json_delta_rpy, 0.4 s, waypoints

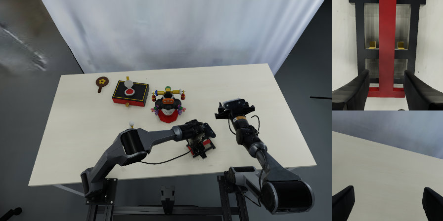R 308 -304 210, 92 -3 -40, 7 -97 23, 77. L 166 -147 52, 7 -15 -99, -91 -40 -1, 37. Camera -161 4 934, 53 -2 -85, -5 -100 -1

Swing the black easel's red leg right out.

{"right": {"position": {"x": -0.2, "y": 0.1, "z": 0.1}}, "left": {"position": {"x": 0.4, "y": -2.3, "z": -15.7}, "rotation": {"roll": -0.3, "pitch": -0.4, "yaw": 0.0}, "grip": 0.36}}
